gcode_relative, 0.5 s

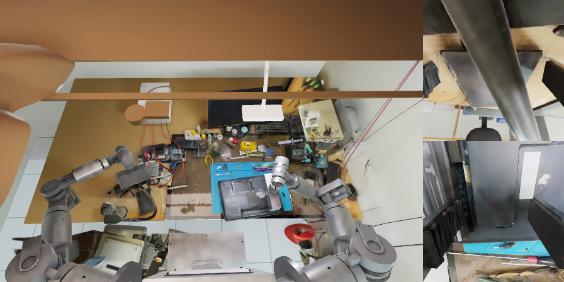R 334 -331 89, 1 -10 -99, 100 9 0, 55. L 405 372 17, -47 -17 -87, 36 -93 -1, 89. Camera 69 5 1269, 46 -3 -89, -3 -100 2

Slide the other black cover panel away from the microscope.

T1 G91 G1 X0.0 Y0.0 Z0.0 A0.0 B0.0 C0.0 S54.8
T2 G91 G1 X0.0 Y0.1 Z-4.5 A0.0 B0.0 C0.0 S87.4
